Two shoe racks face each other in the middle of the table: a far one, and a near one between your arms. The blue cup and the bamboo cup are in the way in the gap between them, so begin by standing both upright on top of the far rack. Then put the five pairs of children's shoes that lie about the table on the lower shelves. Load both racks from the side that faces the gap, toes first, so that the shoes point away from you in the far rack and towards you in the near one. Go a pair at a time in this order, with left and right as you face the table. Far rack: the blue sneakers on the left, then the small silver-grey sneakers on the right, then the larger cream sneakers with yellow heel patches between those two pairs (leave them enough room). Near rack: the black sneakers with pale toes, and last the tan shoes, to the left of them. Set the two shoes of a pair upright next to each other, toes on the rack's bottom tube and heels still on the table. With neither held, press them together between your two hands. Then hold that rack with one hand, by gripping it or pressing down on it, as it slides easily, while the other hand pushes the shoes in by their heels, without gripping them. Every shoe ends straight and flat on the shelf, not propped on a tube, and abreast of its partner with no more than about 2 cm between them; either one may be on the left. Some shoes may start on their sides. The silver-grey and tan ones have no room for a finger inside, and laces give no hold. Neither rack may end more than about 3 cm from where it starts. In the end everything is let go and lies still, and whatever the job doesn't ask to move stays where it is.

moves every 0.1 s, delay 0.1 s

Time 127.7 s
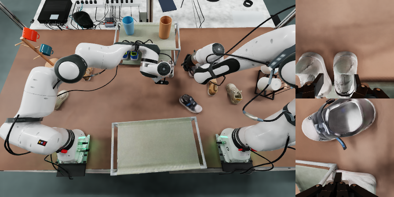C570 R561714400475590536481532407000e620578309 L525722391507587549401502510061e409622332

R484540512481532518500 L457472519498500483460
R487536512482528516500 L447486528496500478460
R490530510486521512500 L449508529497501476460
R491524508490515509500 L458523526498501477460e451505515
R492517506494509506500 L480535513499500482470e478518511
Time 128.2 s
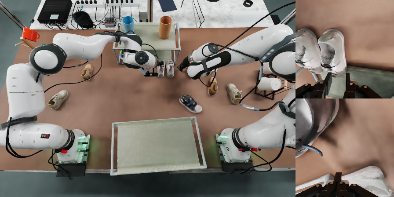C570 R557725402469591527446507416000e621585319 L512714402530584545404527513025e391615336

R492513503496506504500 L502542505499500486480
R494509503497504502500 L517535499500499491491
R495508503498503502500 L523525500500499494500
R496508502498503502500 L520513505501498497500
R496509502498503502500 L515505509503498498500
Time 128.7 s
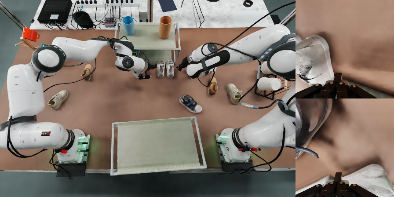C570 R556726403468591526442503418000e622587322 L508727402543580541410541513000e384623340

R497508502498502501500 L510501510503498499500
R498507502 L506500510503498499500
R499504502 L505500509503498499500
L505501508503498499500
L505501506502498500500
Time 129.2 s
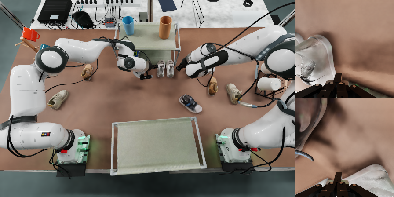C570 R555729403467591525441500420000e622589324 L510727403543579543410542513000e386625340

R501498499 L504501504
R501498499 L503500503
R501498499
R501498499 L498499501
R501498499 L496500500
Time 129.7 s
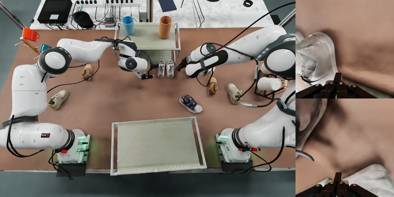C570 R555729403467591525441500420000e622589324 L512727404543579544410542513000e388625340

R501498499 L497500499
R501498499 L497500499
R501498499 L497499499
R501498499 L498499499
R501498499 L498499499
R501498499 L498499499
R499498499 L500499499
R498499499 L502499498
R495499500 L506499498
R493500500 L509499498
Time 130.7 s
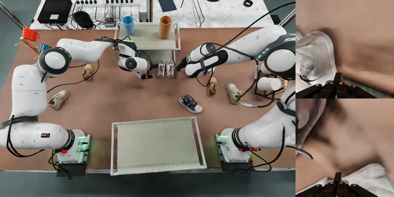C570 R554728403467591525441501419000e621589323 L512728404543579544410542513000e388625340

R492500501 L513499498
R491500502 L516500499
R491501502 L518501500
R491501503 L519502501
R492502503 L518503501
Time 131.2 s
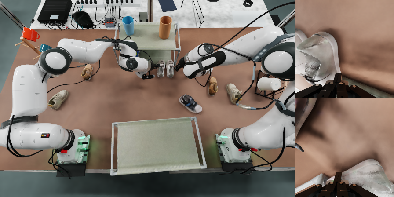C570 R550728403467591525441501419000e619589323 L514726404543578545410542513000e389625340

R492502503 L516505501
R493503502 L513506500
R494503501 L511507500
R496504501 L509508500
R496504501 L509508500
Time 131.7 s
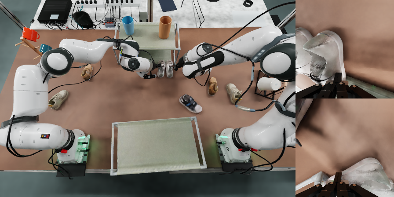C570 R549727403468591525441501419000e618589322 L516725404543578546410542514000e391625340

R497504501 L509508500
R497504501 L509508500
R502503501 L503507499
R508503501 L496505499
R516500498 L486498497
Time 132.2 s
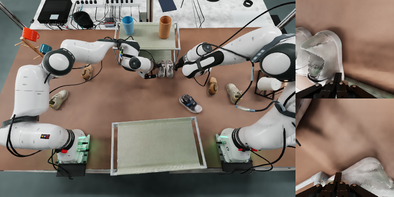C570 R549727403468591525441501420000e618589322 L517727404542579545410542512000e392626340

R523498495 L478490496
R524490487501497499516 L472472490
R521482479502494498516 L468457481
R514468475506486494514 L466438474499503501500
R508456473510479491500 L464426470499503502500
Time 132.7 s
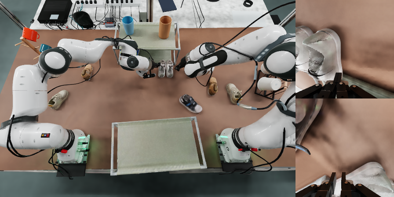C570 R553726402468592525441501419015e620587321 L515722404544579544411544510000e388623340

R501449475514470486500 L467420473495504503500e467422472
R496446476517465482500 L469420477492504503500e467430471
R492453478519462478500 L476424490488505502500
R491460480519461477500 L483429502486506501500
R489471480519460476500 L491441519484507501500
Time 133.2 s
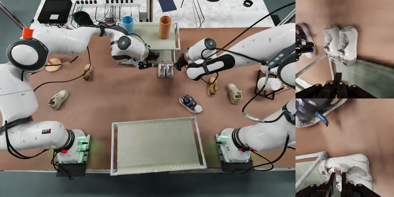C570 R547708396475592531482527405015e616577307 L511689399547583529412547508000e379607335

R488480481519460476500 L500451533483507499500
R488490480518461475500 L509467545485505498500
R487498479518462475500 L516482551488504496500
R484505478517464474500 L518502550492503496500
R482509479517464474500 L519513546496502497500
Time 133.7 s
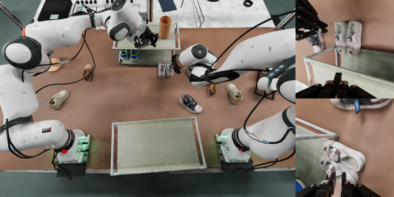C570 R539703388485589543540545420015e609574296 L510674415549587513413548505000e379612337

R480515480517465473500 L516516534
R479522480517466472500 L511513525
R478533480517466470500 L505505515
R476542480516467469500 L500498509
R477550482515468469500 L498493506
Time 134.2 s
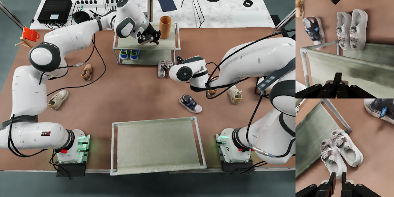C570 R532707379494582557580538453015e601575292 L515681423551585509414551504000e388623340

R478555485514469468500e445534498 L497492504502500502500
R483553493512473471500e448535500 L497492503502500502500
R487549500510475472500 L497493502502500502500
R492537508507480478500 L497494501
R497527514504485483500 L497494500
